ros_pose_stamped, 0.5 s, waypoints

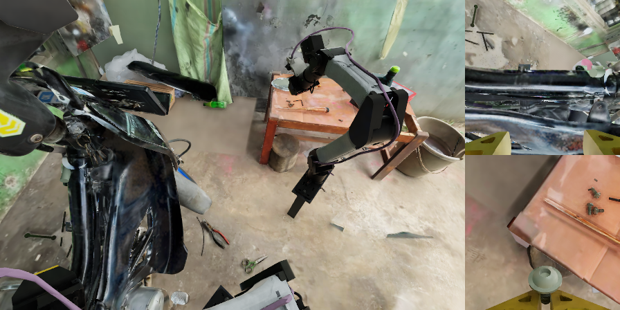R 246 -479 594, 44 -29 -85, -41 -91 10, 4. L 188 388 784, 89 5 -45, 41 -53 74, 39. Camera -28 231 1151, 38 -45 -81, -76 -64 0
right_pose: {position: {x: 0.2460, y: -0.4791, z: 0.5937}, orientation: {x: 0.943, y: -0.187, z: 0.254, w: 0.104}}
right_gripper: {position: 0.0044}
left_pose: {position: {x: 0.1875, y: 0.3876, z: 0.7842}, orientation: {x: 0.740, y: 0.423, z: 0.469, w: 0.233}}
left_gripper: {position: 0.0389}

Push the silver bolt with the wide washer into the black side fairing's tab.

right_pose: {position: {x: 0.2665, y: -0.3847, z: 0.6294}, orientation: {x: 0.930, y: 0.012, z: 0.345, w: 0.124}}
right_gripper: {position: 0.0000}
left_pose: {position: {x: 0.1876, y: 0.3877, z: 0.7844}, orientation: {x: 0.740, y: 0.422, z: 0.470, w: 0.232}}
left_gripper: {position: 0.0401}
